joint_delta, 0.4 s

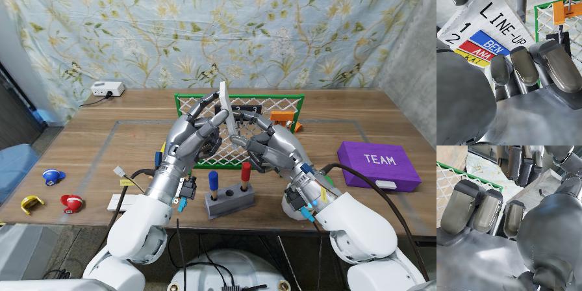R joints -97 -10 -6 -138 9 5 23, 346 -2 326, 6 98 17, -97 2 26, 83, tips -65 -114 236, -68 -219 235, -22 -139 139, -2 -145 134, 13 -153 126. L joints 90 28 21 -134 -23 -16 8, 361 10 376, 9 -88 46, 97 -3 -25, 92, tips -64 120 217, -69 231 217, -21 151 135, -3 156 125, 14 163 110. Camera 24 20 630, 69 2 -73, 1 -100 -2

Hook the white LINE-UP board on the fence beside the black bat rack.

R500500500500500500500459t500501500i500500500 L499499501499501501501462t501504501i501497501r500500500
